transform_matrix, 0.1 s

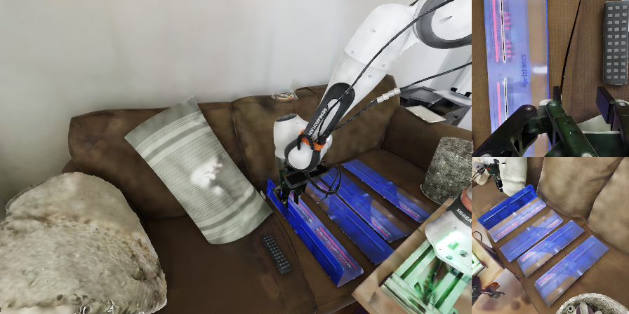R 394 220 233, -25 -9 -97, 13 98 -12, 42. Camera 2 738 883, 68 -44 -59, -51 -86 5
matrix: -0.961 0.128 -0.246 0.394 0.154 0.984 -0.089 0.220 0.231 -0.123 -0.965 0.233; gripper: 0.042

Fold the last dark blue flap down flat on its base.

matrix: -0.961 0.099 -0.260 0.395 0.132 0.985 -0.114 0.198 0.245 -0.144 -0.959 0.224
